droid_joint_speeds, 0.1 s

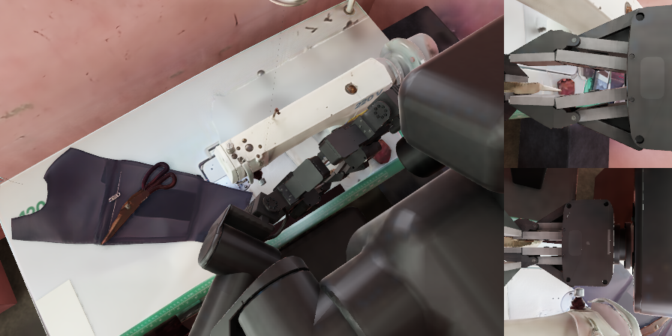R joints -11 -32 68 -147 63 79 92, 189 -10 205, -2 47 -88, 100 7 1, 26. L joints 17 47 -38 -138 2 30 -36, 183 -4 168, 6 -83 -55, -100 -7 0, 9. Camera 83 240 939, 25 -15 -96, -53 -85 0

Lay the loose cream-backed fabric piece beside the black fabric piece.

[0.05, -0.07, -0.05, -0.04, -0.04, -0.01, -0.02, 0.75, 0.02, 0.02, 0.00, 0.00, 0.01, -0.02, -0.01, 1.00]
